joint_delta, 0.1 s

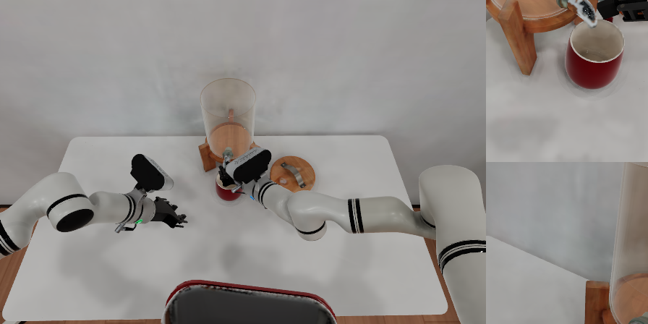R joints 55 92 -159 -90 -6 40 92, 472 3 168, 70 45 -56, 54 -84 -1, 17. L joints -40 -73 135 100 -66 -53 -7, 362 144 136, 27 -32 -91, -77 -64 0, 32. Camera 92 -3 817, 52 -6 -85, -9 -100 1

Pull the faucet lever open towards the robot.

R495474497511494443499499 L500500500500500500500501
